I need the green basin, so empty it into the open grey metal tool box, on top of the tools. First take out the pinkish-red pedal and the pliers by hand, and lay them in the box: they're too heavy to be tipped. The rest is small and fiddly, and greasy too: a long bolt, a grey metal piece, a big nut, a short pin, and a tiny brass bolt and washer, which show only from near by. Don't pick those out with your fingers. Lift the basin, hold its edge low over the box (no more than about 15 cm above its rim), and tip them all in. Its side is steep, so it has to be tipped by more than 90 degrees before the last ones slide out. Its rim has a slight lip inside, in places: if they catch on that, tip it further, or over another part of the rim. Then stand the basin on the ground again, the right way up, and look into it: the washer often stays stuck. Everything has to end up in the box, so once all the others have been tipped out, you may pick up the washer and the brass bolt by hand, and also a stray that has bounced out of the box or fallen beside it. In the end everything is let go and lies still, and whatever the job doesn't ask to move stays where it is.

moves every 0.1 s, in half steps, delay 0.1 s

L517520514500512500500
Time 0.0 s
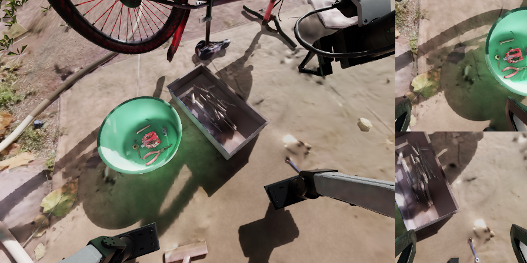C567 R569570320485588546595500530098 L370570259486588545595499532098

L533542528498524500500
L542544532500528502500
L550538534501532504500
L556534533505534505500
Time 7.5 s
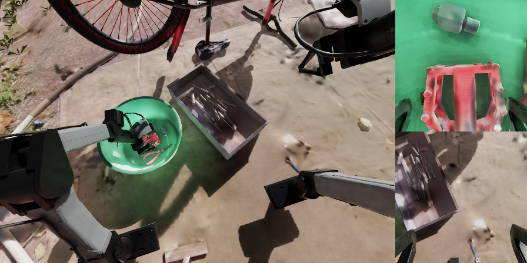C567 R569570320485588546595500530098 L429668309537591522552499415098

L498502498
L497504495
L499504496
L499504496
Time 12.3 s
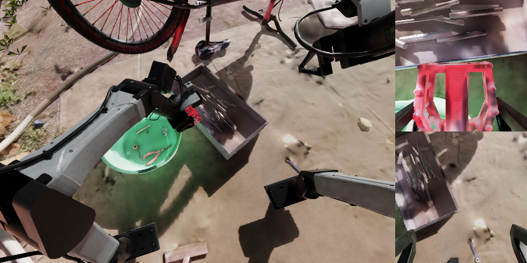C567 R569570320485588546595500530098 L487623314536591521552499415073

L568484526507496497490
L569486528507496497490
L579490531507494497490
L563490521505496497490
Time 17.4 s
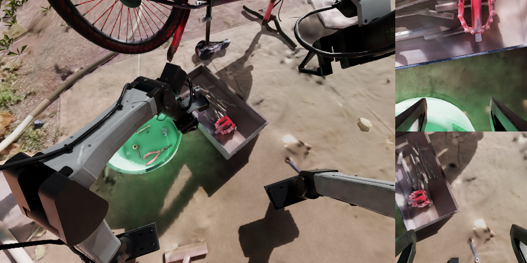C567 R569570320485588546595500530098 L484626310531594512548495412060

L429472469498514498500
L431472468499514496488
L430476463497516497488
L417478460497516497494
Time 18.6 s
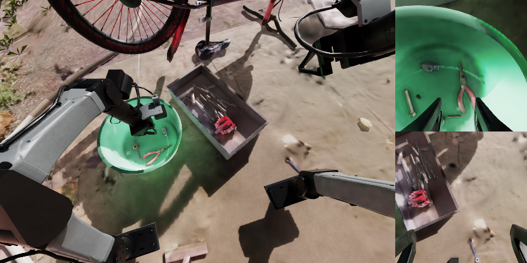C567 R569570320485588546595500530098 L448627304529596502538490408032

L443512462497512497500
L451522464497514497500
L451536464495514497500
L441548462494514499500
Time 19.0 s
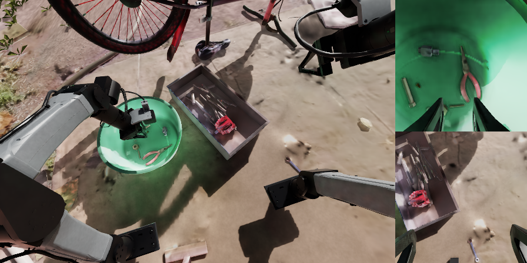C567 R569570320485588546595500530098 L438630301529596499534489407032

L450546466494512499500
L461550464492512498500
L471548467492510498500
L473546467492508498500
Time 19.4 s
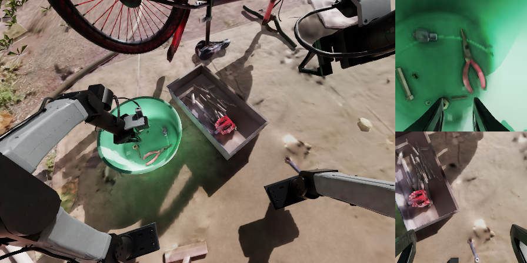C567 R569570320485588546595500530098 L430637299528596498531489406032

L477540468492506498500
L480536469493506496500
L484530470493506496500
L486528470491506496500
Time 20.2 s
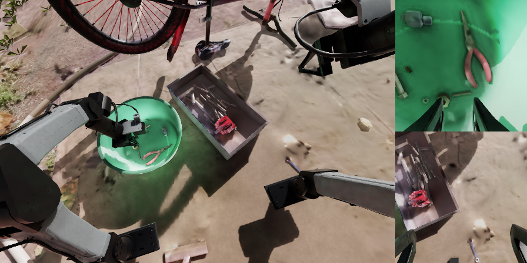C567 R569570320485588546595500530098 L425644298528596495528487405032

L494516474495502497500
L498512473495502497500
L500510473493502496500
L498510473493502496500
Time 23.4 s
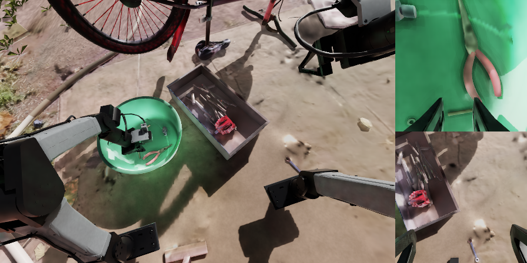C567 R569570320485588546595500530098 L428659295528596498528489405032

L521554480488500499500
L519552480488500499500
L520552476486500499500
L518548477488500499500
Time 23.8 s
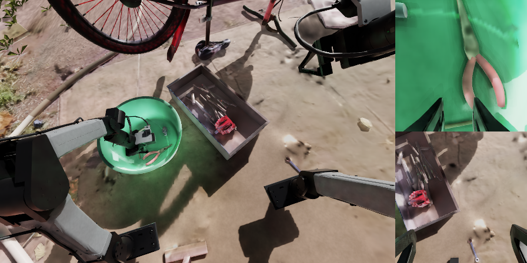C567 R569570320485588546595500530098 L429662295528596498528490405032

L517546479488500499500
L518546477488500499500
L516546477488498499500
L516540477488498499500
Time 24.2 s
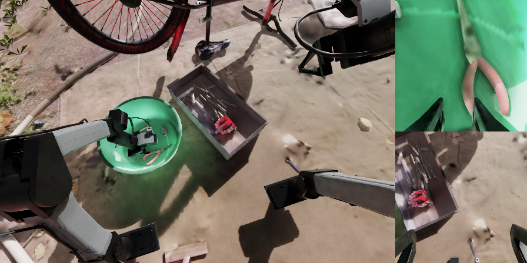C567 R569570320485588546595500530098 L430665295528596498528490404032

L513534478486500499500
L513532478488500497500
L512530482490500498500
L512528482490500498500
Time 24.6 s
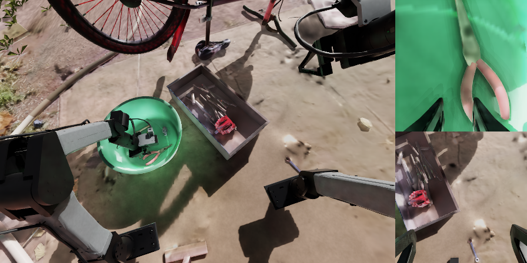C567 R569570320485588546595500530098 L430666294528596497528489405032

L510528482488500499500
L510524484490500500500
L506512493
hold
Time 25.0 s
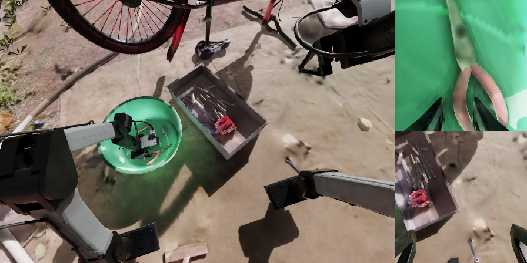C567 R569570320485588546595500530098 L432669292529596493528485405032

hold
hold
L498500502500500500469
L498500502500500500469
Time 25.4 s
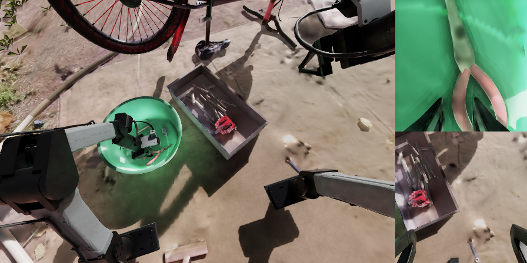C567 R569570320485588546595500530098 L432669292529595493528484405014

L498500502500500500487
L497500503502500500487
L497500503502500500487
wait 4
L499452504
L498404508
L497360522506498501490
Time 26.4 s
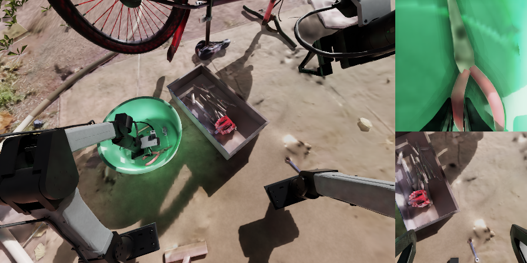C567 R569570320485588546595500530098 L432667288529595486528477407014

L495330548518496502490
L493366556524496501490
L497370547520496501490
L502364529511494498490
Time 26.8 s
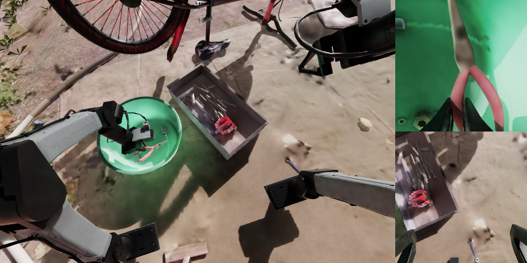C567 R569570320485588546595500530098 L431649292529595489529481406014

L517344541513490497490
L533332563523484497490
L554362568526478496490
L572396560520474492490
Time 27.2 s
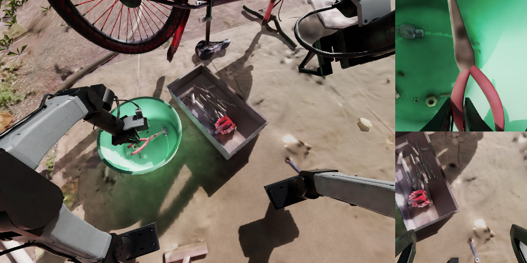C567 R569570320485588546595500530098 L434629299528596492534483407014

L581418551515472489490
L559434536510476490490
L561450539510474490490
L568466542509472490490
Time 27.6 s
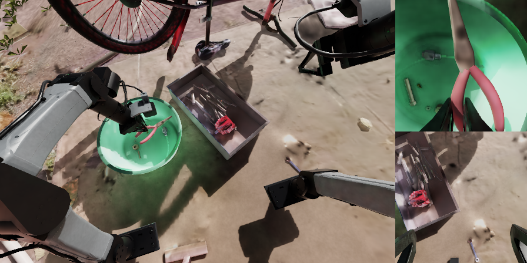C567 R569570320485588546595500530098 L444623304530595499543486411014

L581470549509470488490
L566474542507476487490
L565480540505474487490
L570482545507472487490
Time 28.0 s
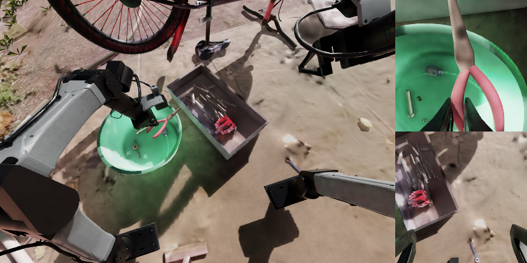C567 R569570320485588546595500530098 L455623310532595505552487415014

L578480555509468488490
L567478540507476489490
L567478540507474489490
L567478546509472490490
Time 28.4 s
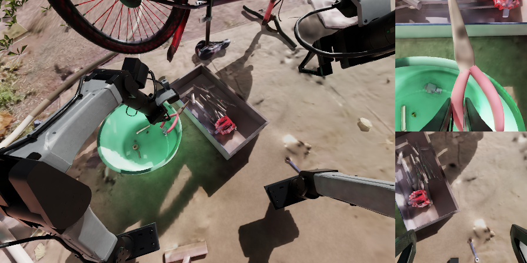C567 R569570320485588546595500530098 L465624316534593511560487421014

L575478556510470490490
L560478543506476491490
L560480543506474491490
L563482549508472492490
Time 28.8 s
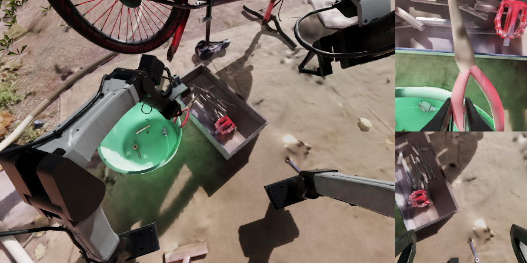C567 R569570320485588546595500530098 L475625321535592516567487427014

L571484559510468490490
L558482544508476492490
L557492540508476494490
L555500546508474494490
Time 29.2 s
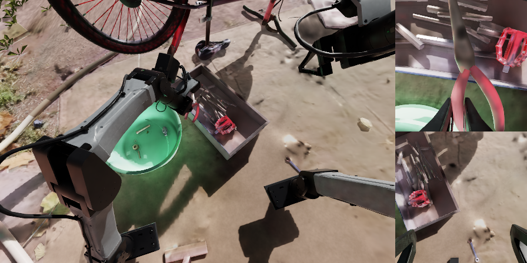C567 R569570320485588546595500530098 L485628327535591522575487435014

L561510555510470494490
L548504540507476495490
L541514534505478495490
L537520537505480495490
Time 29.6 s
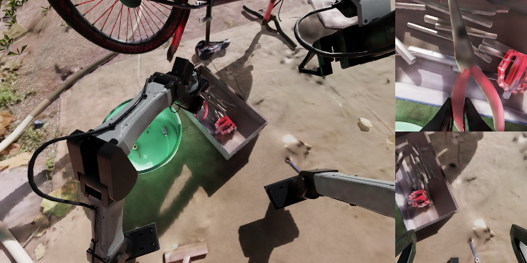C567 R569570320485588546595500530098 L494636332533591525582486444014

L537528543507478495490
L529522533505482497490
L523516526504486499490
L519504525507490497490
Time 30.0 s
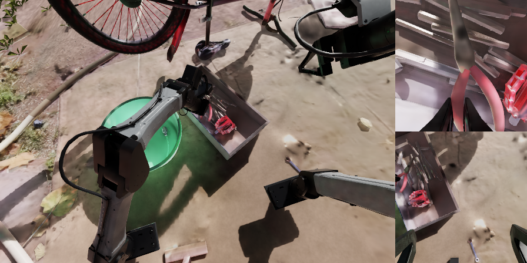C567 R569570320485588546595500530098 L498645335531591526585485450014

L516498528509490496490
L515496526509492498490
L515494524509494498490
L515490522509494498490
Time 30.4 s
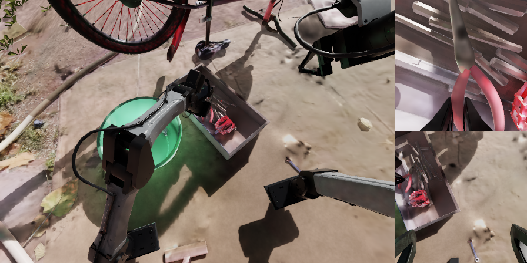C567 R569570320485588546595500530098 L499651336530592526587485453014

L515486522509496496490
L515482524509496496490
L515482524509496496490
L515482524509496498490
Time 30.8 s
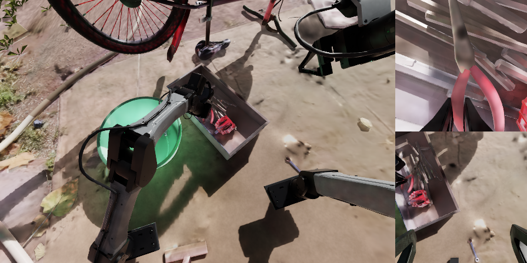C567 R569570320485588546595500530098 L499655336529592526588485455014

L515478522509496498490
L512476519509496498514
L511476515509498498513
L509476514509498498511
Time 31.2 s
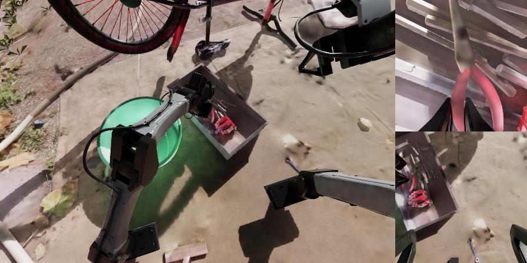C567 R569570320485588546595500530098 L500655337529592527588485455026

L508478512507498497500
L506480510506498499500
L506480510506498499500
L504480509
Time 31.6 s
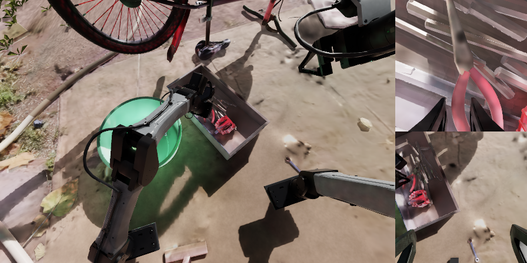C567 R569570320485588546595500530098 L501655338529591528588485456026

L502482509
L501484506
L501484506
L501486504
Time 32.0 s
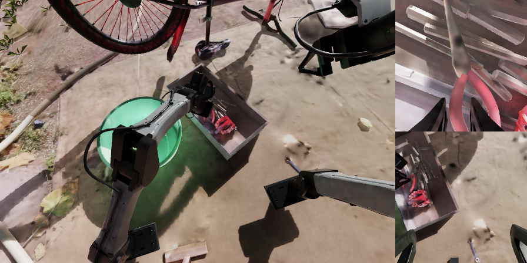C567 R569570320485588546595500530098 L501654338530591529588485456026

L501488504
L500490502
L500490502
L500490502
L500490502
L500492502
L500494500
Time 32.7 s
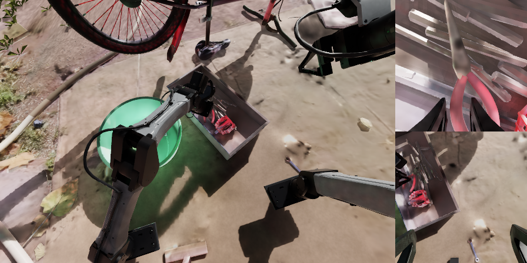C567 R569570320485588546595500530098 L501653339530591530588485456026

L500496500
hold
hold
L498504498
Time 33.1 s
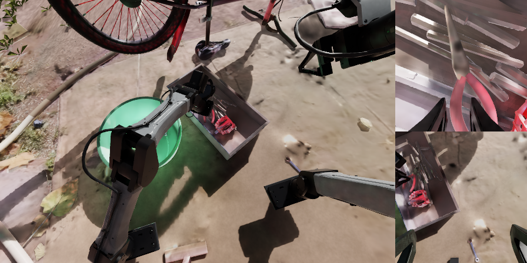C567 R569570320485588546595500530098 L501652339530590530588486456026

L498504498
hold
L498504498
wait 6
L473468482498498500500
L449432464498496498500
L433402454499494496500
L421388461504492493500
L405410460500490490500
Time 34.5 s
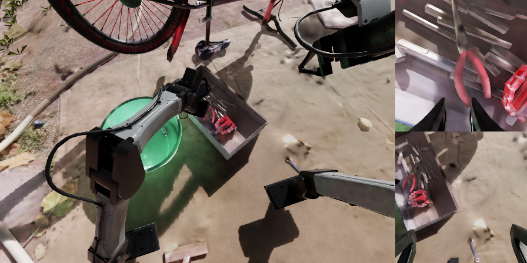C567 R569570320485588546595500530098 L493637332530590532590485459026

L399438450496490491500
L406470452492490492500
L417486460494492492500
L426494465494494490500
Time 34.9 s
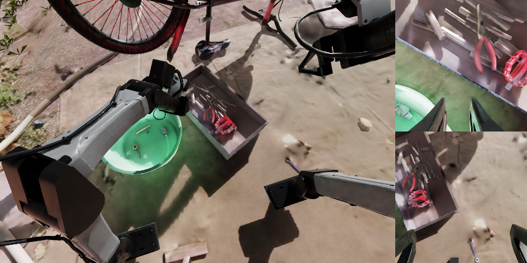C567 R569570320485588546595500530098 L476626325530589535593482467026

L451502472494500492500
L448506476494498492507
L441510472494498490507
L426512466494496490500
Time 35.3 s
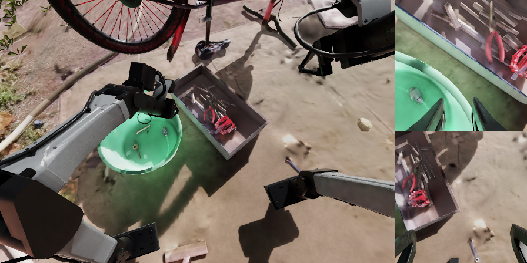C567 R569570320485588546595500530098 L466624321531588535593478472033

L446510477495498493500
L448510478498498491500
L444514475496498491500
L425518468494496490500
